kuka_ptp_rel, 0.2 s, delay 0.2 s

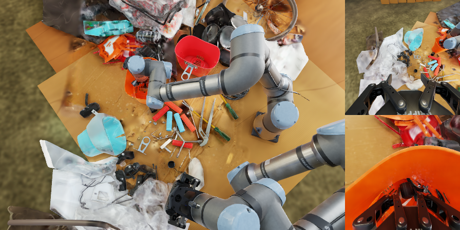R joints -77 -128 -85 -54 76 40, 730 -255 47, 10 -23 -97, -47 -87 16, 40. L joints -45 -53 -111 -85 70 43, 375 270 434, 49 0 -87, -4 -100 -2, 88. Camera 380 249 1213, 10 -29 -95, -95 -32 0

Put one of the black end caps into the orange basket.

R: PTP_REL {A1 0.00, A2 0.01, A3 0.04, A4 -0.06, A5 0.00, A6 0.00}
R: GRIP(0.9)
